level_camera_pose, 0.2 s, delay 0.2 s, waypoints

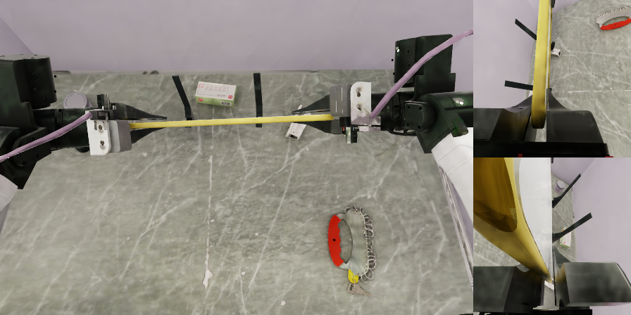R 104 453 276, -96 25 11, -4 -50 86, 8. L -134 450 262, 94 27 22, 6 51 -86, 8. Camera 746, -1 92 40, 100 1 0
R526613319404525511496450586008 L467612315594527522506551414008

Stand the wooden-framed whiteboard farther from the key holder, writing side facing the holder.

R526615320404527511496451587000 L468610315594526521505553415000
